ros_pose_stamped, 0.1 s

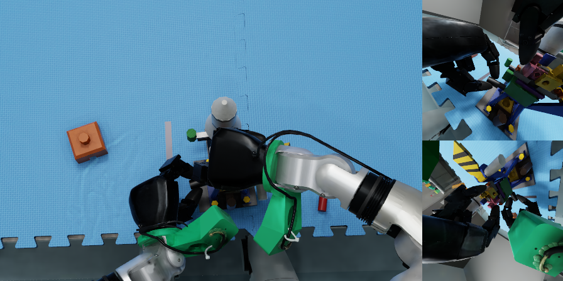R 305 -16 148, 32 2 -95, -5 100 0, 42, tips -4 57 136, -5 108 134, -43 38 56. L 298 41 70, 40 -48 -78, -92 -16 -37, 15, tips 11 -76 131, 10 -94 131, -37 -38 67. Camera 79 29 1040, 29 -2 -96, -7 -100 0
right_pose: {position: {x: 0.3048, y: -0.0162, z: 0.1484}, orientation: {x: -0.027, y: 0.986, z: 0.003, w: 0.165}}
right_gripper: {position: 0.0423}
right_thumb: {thumb_x: -0.0037, thumb_y: 0.0569, thumb_z: 0.1355}
right_index: {index_x: -0.0053, index_y: 0.1079, index_z: 0.1337}
right_middle: {middle_x: -0.0429, middle_y: 0.0384, middle_z: 0.0563}
left_pose: {position: {x: 0.2981, y: 0.0412, z: 0.0704}, orientation: {x: 0.689, y: -0.645, z: 0.326, w: 0.040}}
left_gripper: {position: 0.0146}
left_thumb: {thumb_x: 0.0111, thumb_y: -0.0764, thumb_z: 0.1305}
left_index: {index_x: 0.0102, index_y: -0.0940, index_z: 0.1312}
left_middle: {middle_x: -0.0375, middle_y: -0.0376, middle_z: 0.0667}

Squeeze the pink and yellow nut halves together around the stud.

right_pose: {position: {x: 0.3065, y: -0.0160, z: 0.1507}, orientation: {x: -0.022, y: 0.986, z: 0.002, w: 0.168}}
right_gripper: {position: 0.0320}
right_thumb: {thumb_x: -0.0035, thumb_y: 0.0586, thumb_z: 0.1353}
right_index: {index_x: -0.0049, index_y: 0.1063, index_z: 0.1335}
right_middle: {middle_x: -0.0429, middle_y: 0.0384, middle_z: 0.0562}
left_pose: {position: {x: 0.2981, y: 0.0412, z: 0.0703}, orientation: {x: 0.689, y: -0.645, z: 0.326, w: 0.040}}
left_gripper: {position: 0.0000}
left_index: {index_x: 0.0102, index_y: -0.0943, index_z: 0.1313}
left_middle: {middle_x: -0.0375, middle_y: -0.0376, middle_z: 0.0666}
